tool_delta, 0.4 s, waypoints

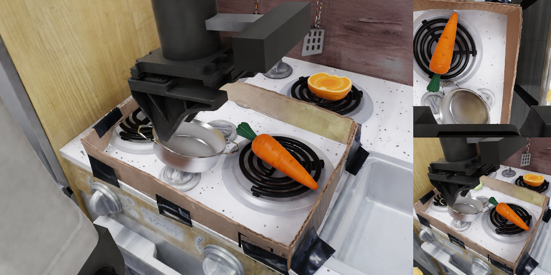R -54 257 328, 8 99 -13, -54 -7 -84, 41. Camera 340, -4 65 76, 100 7 0

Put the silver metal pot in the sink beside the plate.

R484499486502499504501
